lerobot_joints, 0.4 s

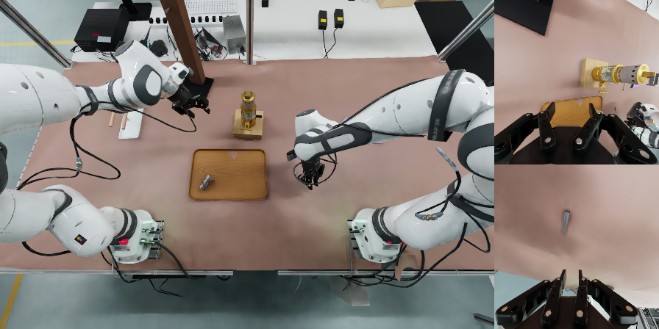R joints 25 13 19 -142 11 118 5, 169 -276 62, -57 -26 -78, 52 -85 -10, 29. L joints -37 -4 9 -136 -31 141 -6, 447 221 226, 1 -41 -91, 1 -91 41, 75. Camera -53 17 935, 35 1 -94, -1 -100 -1
{"right_j1.pos": 25.4, "right_j2.pos": 12.7, "right_j3.pos": 19.4, "right_j4.pos": -142.2, "right_j5.pos": 11.1, "right_j6.pos": 118.1, "right_j7.pos": 5.2, "right_grip.pos": 32, "left_j1.pos": -37.5, "left_j2.pos": -3.5, "left_j3.pos": 8.6, "left_j4.pos": -136.0, "left_j5.pos": -30.8, "left_j6.pos": 141.0, "left_j7.pos": -6.5, "left_grip.pos": 85}

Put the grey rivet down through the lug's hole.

{"right_j1.pos": 22.3, "right_j2.pos": 20.3, "right_j3.pos": 22.1, "right_j4.pos": -133.0, "right_j5.pos": 5.1, "right_j6.pos": 108.9, "right_j7.pos": -25.7, "right_grip.pos": 32, "left_j1.pos": -37.5, "left_j2.pos": -3.5, "left_j3.pos": 8.6, "left_j4.pos": -136.0, "left_j5.pos": -30.8, "left_j6.pos": 141.0, "left_j7.pos": -6.5, "left_grip.pos": 85}
